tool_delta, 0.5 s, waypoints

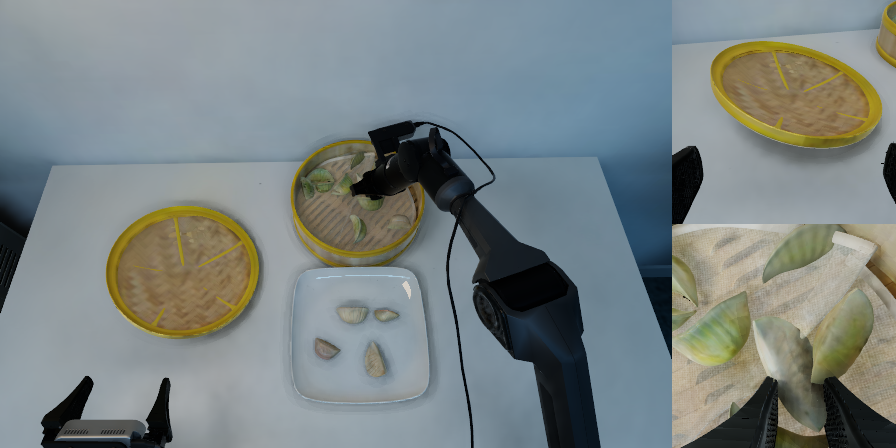R 73 728 463, -25 91 32, 92 12 38, 25. L -292 625 75, -1 36 93, 100 6 -1, 99. Camera 773, 0 89 46, 100 0 0

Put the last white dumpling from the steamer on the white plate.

R480483417507497481496 L500500500500500500500
